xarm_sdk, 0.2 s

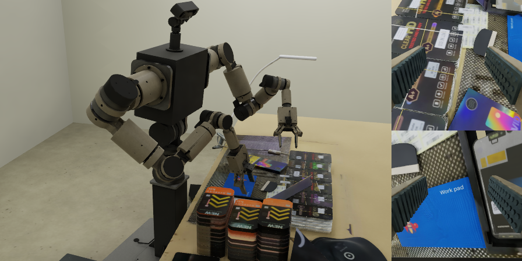R 422 -91 57, 20 32 -93, -11 -93 -34, 62. L 500 188 143, 27 -69 -67, -93 -36 0, 60. Base. Camera 936 -1609 871, -41 84 -34, 90 44 0
right.set_servo_cartesian([421.7, -90.9, 57.3, -159.6, -8.8, -9.7])
right.set_gripper_position(693)
left.set_servo_cartesian([500.3, 187.6, 142.6, -179.7, -47.8, -68.9])
left.set_gripper_position(670)
base.move(0.0, 0.0, 0.0)

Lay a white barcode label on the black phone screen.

right.set_servo_cartesian([432.9, -67.7, 60.2, -149.3, -10.3, -19.3])
right.set_gripper_position(599)
left.set_servo_cartesian([500.3, 187.4, 142.6, -179.7, -47.8, -68.9])
left.set_gripper_position(657)
base.move(-0.1, 0.0, 0.0)
